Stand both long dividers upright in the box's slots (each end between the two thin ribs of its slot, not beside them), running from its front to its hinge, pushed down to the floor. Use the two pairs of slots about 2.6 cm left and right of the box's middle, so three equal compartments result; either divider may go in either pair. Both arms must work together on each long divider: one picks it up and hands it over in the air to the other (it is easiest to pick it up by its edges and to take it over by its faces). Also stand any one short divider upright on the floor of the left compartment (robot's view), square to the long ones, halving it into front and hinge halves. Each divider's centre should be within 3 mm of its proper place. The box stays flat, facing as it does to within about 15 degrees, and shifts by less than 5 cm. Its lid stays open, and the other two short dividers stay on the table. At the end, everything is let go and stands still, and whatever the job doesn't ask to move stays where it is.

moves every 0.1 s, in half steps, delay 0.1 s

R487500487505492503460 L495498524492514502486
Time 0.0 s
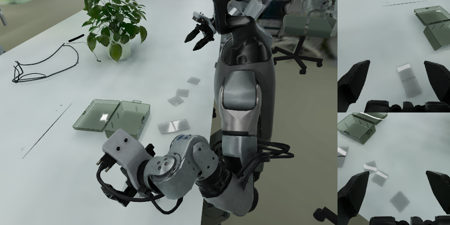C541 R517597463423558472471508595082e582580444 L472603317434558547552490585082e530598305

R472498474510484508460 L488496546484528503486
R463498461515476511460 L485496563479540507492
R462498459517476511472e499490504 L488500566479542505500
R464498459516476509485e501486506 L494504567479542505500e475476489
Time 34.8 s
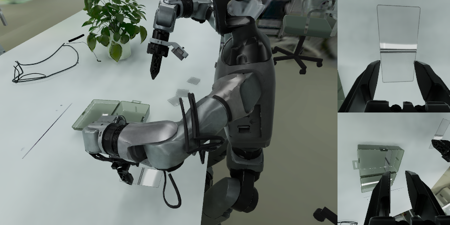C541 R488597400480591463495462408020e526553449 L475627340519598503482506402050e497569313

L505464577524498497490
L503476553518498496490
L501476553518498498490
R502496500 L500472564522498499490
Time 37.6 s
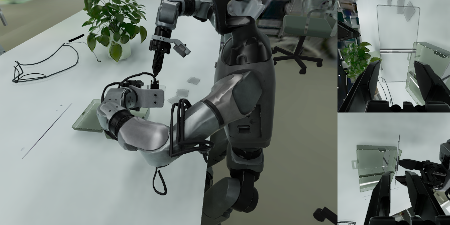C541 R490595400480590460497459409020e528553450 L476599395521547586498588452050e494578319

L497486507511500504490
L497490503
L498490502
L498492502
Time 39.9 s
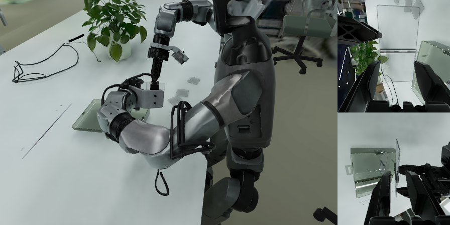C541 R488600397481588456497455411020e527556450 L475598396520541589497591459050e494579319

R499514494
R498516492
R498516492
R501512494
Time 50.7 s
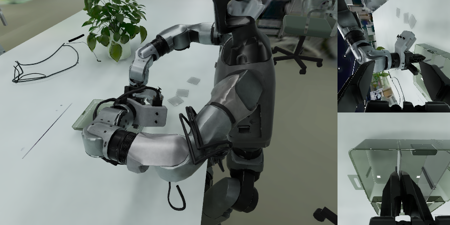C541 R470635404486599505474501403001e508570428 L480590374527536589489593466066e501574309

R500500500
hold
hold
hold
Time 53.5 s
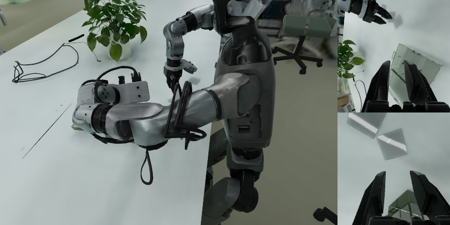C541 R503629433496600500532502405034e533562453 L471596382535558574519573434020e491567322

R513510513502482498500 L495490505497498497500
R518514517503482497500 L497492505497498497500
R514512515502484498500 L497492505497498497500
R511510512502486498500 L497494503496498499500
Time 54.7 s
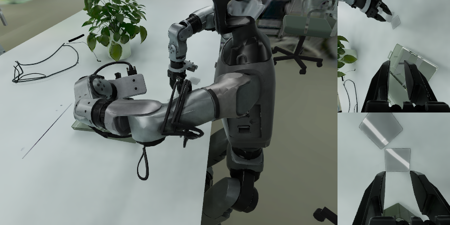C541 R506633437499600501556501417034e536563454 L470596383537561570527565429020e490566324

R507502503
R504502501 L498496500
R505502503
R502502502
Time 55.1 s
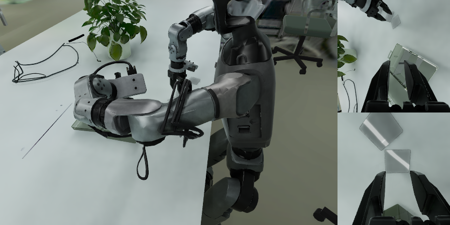C541 R507633437500600501557501418034e536563454 L470595383537561570526565429020e490566324

hold
hold
hold
R502506500500500500532
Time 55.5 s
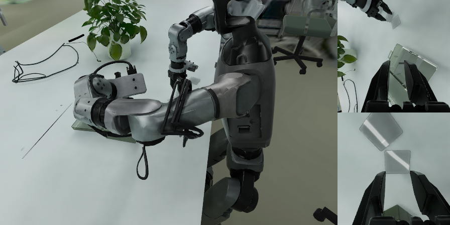C541 R507633437500600501557501418034e536563454 L470595383537561570526565429020e490566324

R500510500500500500532
R500514498498498500518
R495514497
R497514497
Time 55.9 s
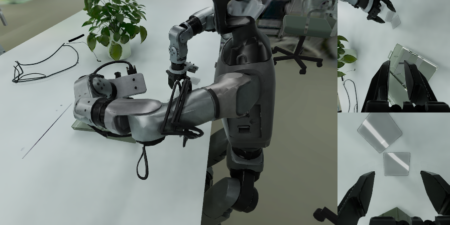C541 R508635437501600501558501418065e536564454 L470595383537561570526565429020e490566324

R497514497500498500500
R498514498e491496498
R498514498500498502500e491494498
R498514500
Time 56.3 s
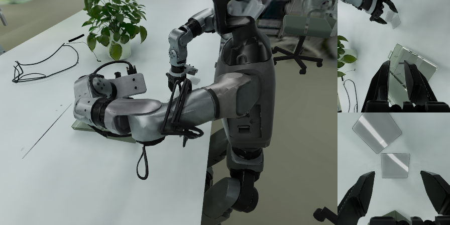C541 R507638436501600501560500420065e535565454 L470595383537561570526565429020e490566324

R502516500
R498514500
R496514501
R496514501
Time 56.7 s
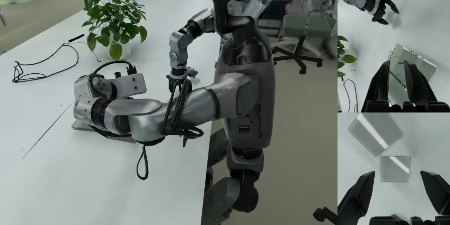C541 R508640436501600501560500420065e534565453 L470595383537561570526565429020e490566324

R496514501
R496512501
R497510503
R496508501e491494498
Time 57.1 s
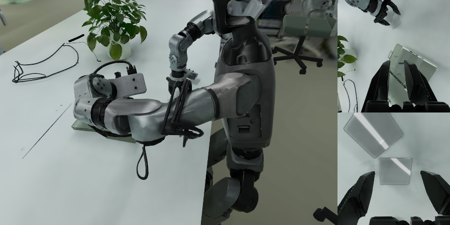C541 R508642436501600501559500420065e534566453 L470595383537561570526565429020e490566324

R498510500e489492496
R500510500
R503512497
R500508498
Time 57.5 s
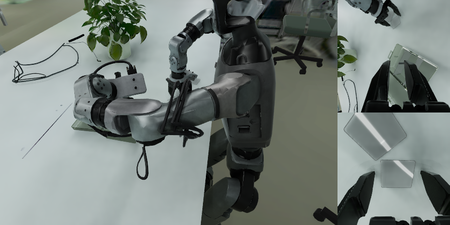C541 R508644437500600501560501420065e533565453 L470595383537561570526565429020e490566324

R498508498
R500500500
hold
R502498498
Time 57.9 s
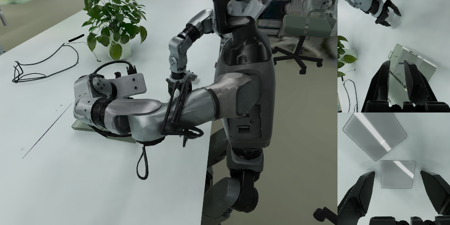C541 R507644437500600501560501420065e533565453 L470595383537561570526565429020e490566324

hold
R500500500500500500473
R500500498500500500473
R500498498500500500486
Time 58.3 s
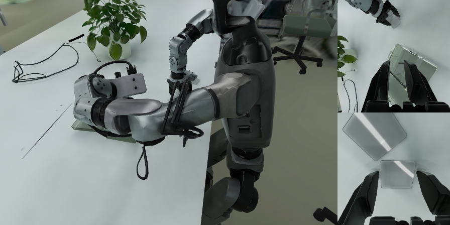C541 R507644437500600501559501420051e533565453 L470595383537561570526565429020e490566324

R500500500500500500491
R500500500500500500491
R500500498500500500491
hold
hold
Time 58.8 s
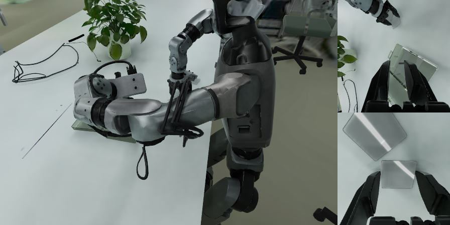C541 R507644437500600501559501420049e533565453 L470595383537561570526565429020e490566324

hold
hold
R500480500
R500462500
R500438498
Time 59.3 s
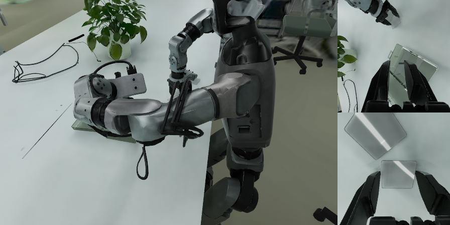C541 R507642437500600502559502420049e533564453 L470595383537561570526565429020e490566324

R501426496
R503420497
R482434483491494498490
R459448472485488499490
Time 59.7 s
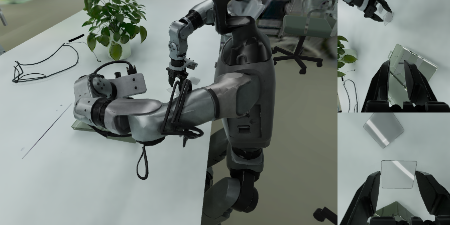C541 R506630437500600501560501420049e535557453 L470595383537561570526565429020e490566324

R452464476486490501490
R442472478484490503490
R433478468480486502490
R426478463479484505490
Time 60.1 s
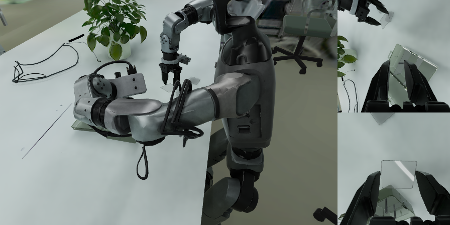C541 R499624430502599490566491426049e530555451 L470595383537561570526565429020e490566324

R430478462479482505490e461482474
R432476460475480506490e463474469
R446482467478484503490
R453486463476484501490
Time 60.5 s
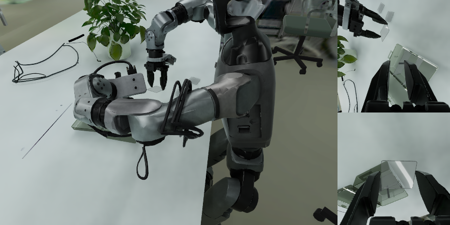C541 R487620420502597476575482437049e523553446 L470595383537561570526565429020e490566324

R450480452472480502490
R459480464479484505490
R464478465477484507490
R465474454473480506490
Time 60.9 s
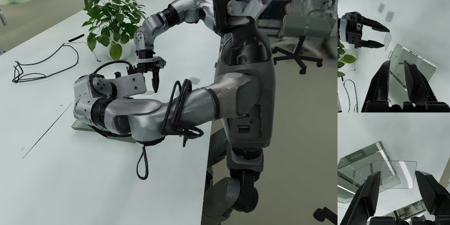C541 R481618411507592461581472449049e517553441 L470595383537561570526565429020e490566324

R467470442467474507490
R472472449469476507490
R481478467477484505490e485496479
R485480469479484505490e485494481
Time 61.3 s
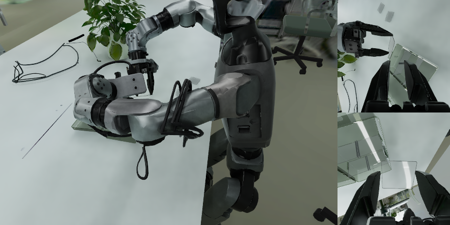C541 R477615401513584447588466467049e514554438 L470595383537561570526565429020e490566324

R492482471478486503490
R492484473479488505490
R491484479482490504490
R491484479484490503490
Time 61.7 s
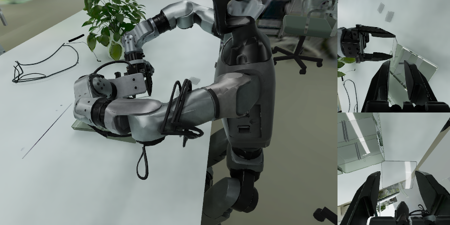C541 R477613395517577439590463479049e511555435 L470595383537561570526565429020e490566324

R492484481484492503490e490496484
R493486485487492505490e493492485
R495488489486492503490
R494490491486494503490
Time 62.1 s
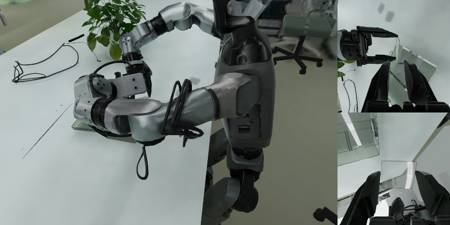C541 R477612391521572434592462488049e510556433 L470595383537561570526565429020e490566324

R494488489487494505490
R492490492491496504490
R492488493495498503490
R491490498e496492493
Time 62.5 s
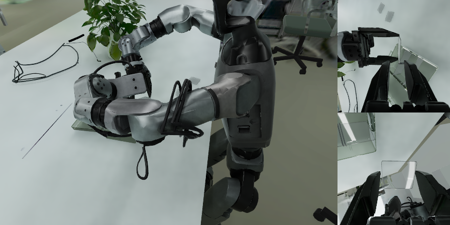C541 R477611390524568431592462494049e509557432 L470595383537561570526565429020e490566324

R494492499
R492494502
R492494502
R492492502
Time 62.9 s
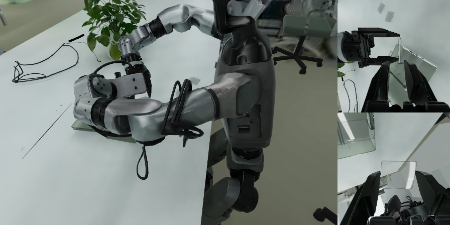C541 R477611389524568430592461494049e509557431 L470595383537561570526565429020e490566324

R496494501
R498496500
hold
hold
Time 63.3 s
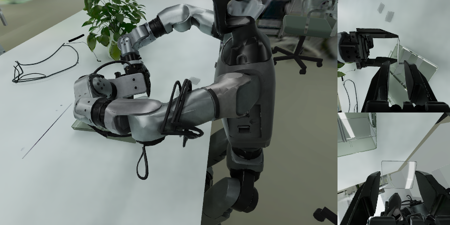C541 R476610389523568430592462494049e509556431 L470595383537561570526565429020e490566324

hold
hold
L502504502
L505508505
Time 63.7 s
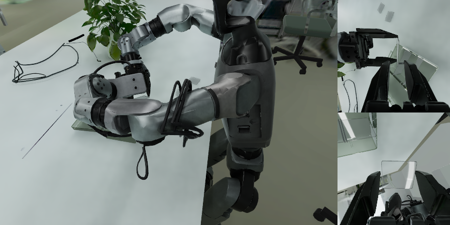C541 R476610389523568430592462494049e509556431 L470595383537561570526565429020e490566324

L505512505
L505514503
L505514503
L505516503
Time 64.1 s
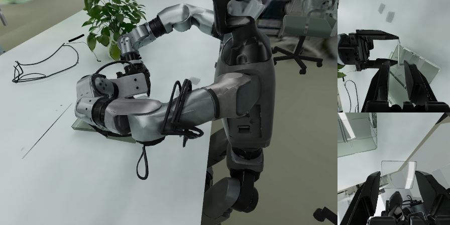C541 R476610390523568430592462494049e509556431 L471596384537561570526566429020e490566324

L505516505
L505516505
L506516507
L506516507
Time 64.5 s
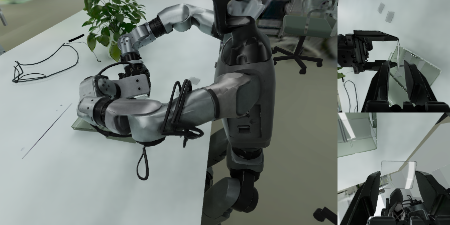C541 R476610389523568430592462494049e509556431 L471597385537561570526566429020e490566324

L506514507
L504514507
L506514507
L506516507
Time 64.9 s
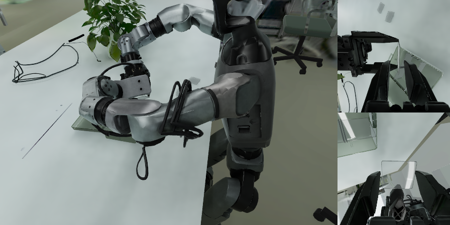C541 R476610389523568430592462494049e509556431 L472599387537561570526566429020e490567325

L506516507
L504516507
L503512505
L502510502
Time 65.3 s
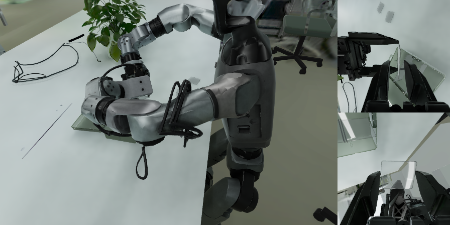C541 R476610389523568430592462494049e509556431 L473600389537561570526566429020e489567325

L502508500
L502508498
L502506498
L502506498
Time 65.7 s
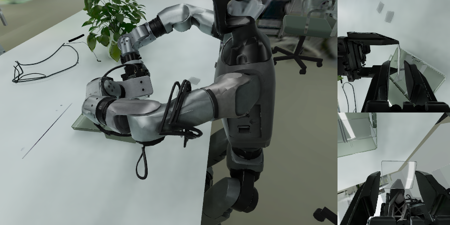C541 R476610389523568430592462494049e509556431 L473601389537561570526566429020e489567325

L500504498
hold
hold
hold
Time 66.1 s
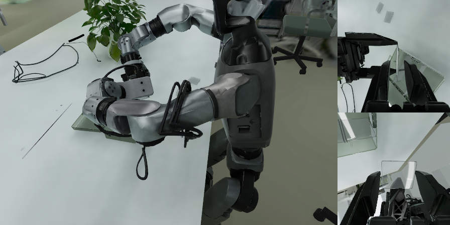C541 R476610389523568430592462494049e509556431 L473601389537561570526565429020e489568325

L500500500500500498480
L500500500500500498480
L500500500500500500492
hold
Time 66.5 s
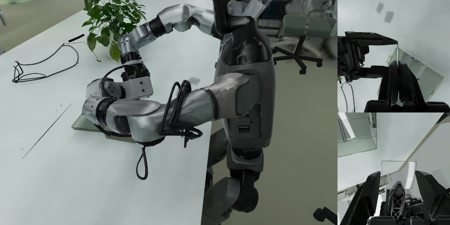C541 R476610389523568430592462494049e509556431 L473601389537561570526565429001e489568325

hold
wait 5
R500500500500500500518
R498498500500500500518
R497494505500500500511
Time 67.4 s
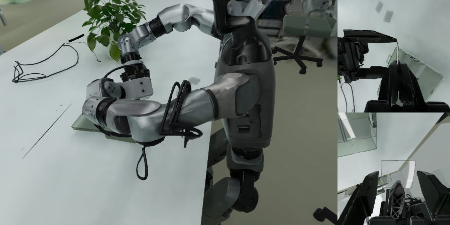C541 R476610389523568430592462494059e509556431 L473601388537562570526565429001e489568325

R496490509
R494482520 L496500501491488496499
R490476529 L490504500482476494499
R490466545 L486504501476468493499
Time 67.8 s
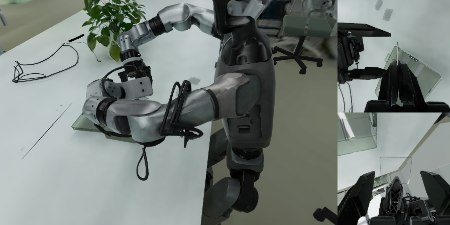C541 R475608391523567430592462494065e509556431 L472602388534564569530562427001e490567324

R491460559 L484506502476466493499
R500466574 L484506502476468493499
R511474577503502503500 L484508502476468493499
R512488553 L490504502485478495499
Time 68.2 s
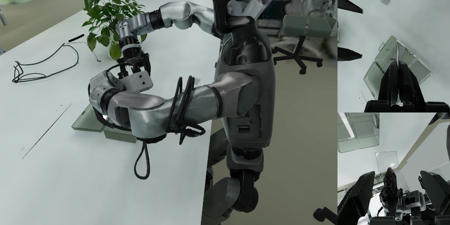C541 R474601402522567429593463494065e510555433 L469603387524573564546549426001e491562322

R511500520e505488503 L496502501493488497499
R504504499e496494493
L499494504
R502504502 L499494504
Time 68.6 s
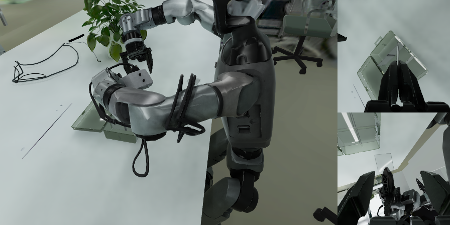C541 R475600406521569430593464493065e512553435 L469605386521577561552544427001e491561322

L499494504
L499494504
L498496502
hold
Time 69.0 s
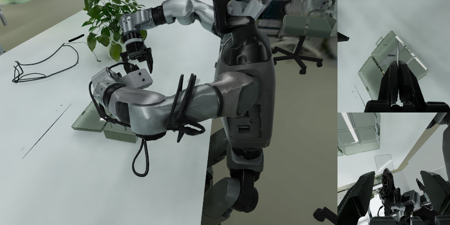C541 R475600407521568430593464493065e512553435 L468604387520576561552545427001e491560322

hold
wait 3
L494502499491490498499
L487504499483478496499
L484510493474468493499
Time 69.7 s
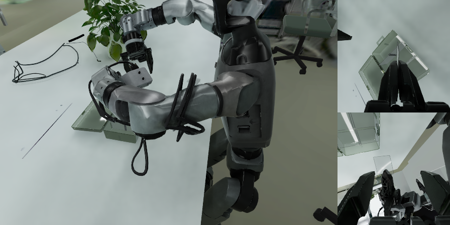C541 R476600407521568430593464493065e512553435 L467603387518577561555543428001e491560323

L484516491472464492499
L483516489472462492499
L481516488472462492499
L481516488472462492499
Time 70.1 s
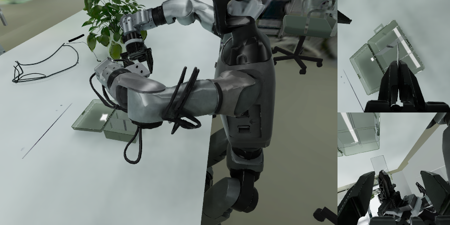C541 R476600407521568430593464493065e512553435 L465605387510585551569531435001e490556326

L481516488472464492499
L479514486472462494499
L476512485472460494499
L476512483470460494499
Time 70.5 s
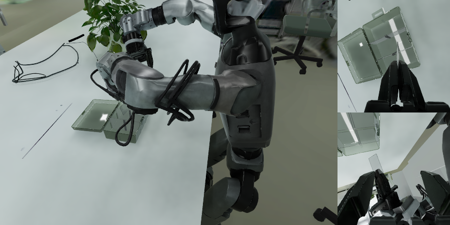C541 R476600407521568430593464493065e512553435 L463606386505592538582518446001e489553332

L476510483470460494499
L474508483472462496499e493506544
L474508483472460496499e493510544
L472508486475462497499
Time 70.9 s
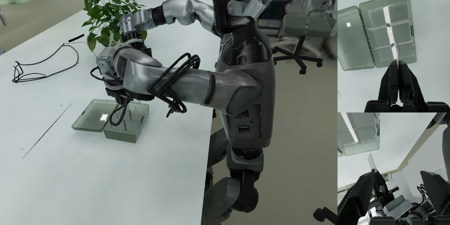C541 R476600407521568430593464493065e512553435 L461608384503597523592506462001e488553340

L472510486473462498499
L476514483482474500499
L482516483490486502499
L484516483495492503499
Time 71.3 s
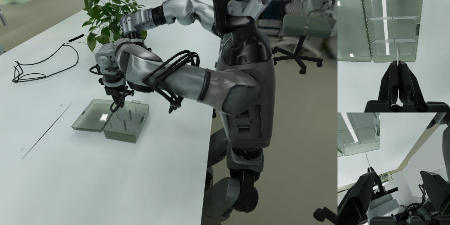C541 R476600407521568430593464493065e512553435 L459610384503599512597500477001e488554348

L489516486495496503499
L487516488497496505499
L489516488497498505499
L492516490
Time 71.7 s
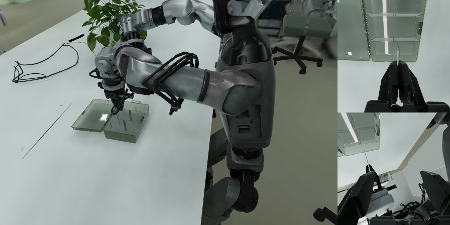C541 R476600407521568430593464493065e512553435 L458612383503599511598500479001e487556348

L492508492
L492504492
L492504492
L492504493
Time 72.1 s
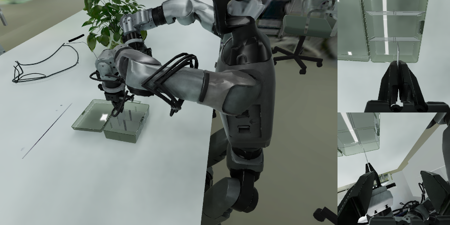C541 R476600407521568430593464493065e512553435 L458614383503599511598500479001e487556348

L492502493
L492502493
L495502495
L497502495
hold
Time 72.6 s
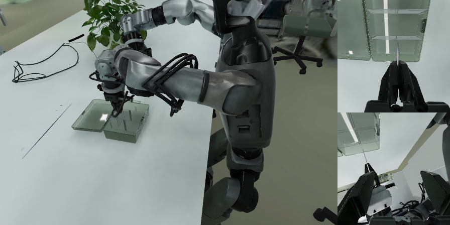C541 R476600407521568430593464493065e512553435 L457614382501599510598501479001e487557348

hold
hold
hold
L500502500498498500499
L500506502494498501499
